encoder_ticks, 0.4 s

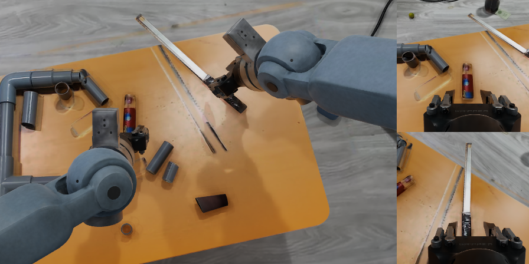R joints 14 62 -86 77 90 -27 10, 545 -48 45, 30 30 -91, 71 -70 0, 49. L joints 31 -50 38 -102 -87 19 -59, 451 135 44, 53 -2 -85, -4 -100 0, 49. Camera 130 11 1084, 28 -1 -96, -4 -100 0
2207,2754,1071,2919,3069,1742,2164,49,2406,1484,2484,892,1056,2264,1376,49

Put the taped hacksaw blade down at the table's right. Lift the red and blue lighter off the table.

2204,2758,1067,2917,3065,1747,2164,48,2405,1477,2487,909,1061,2262,1385,48
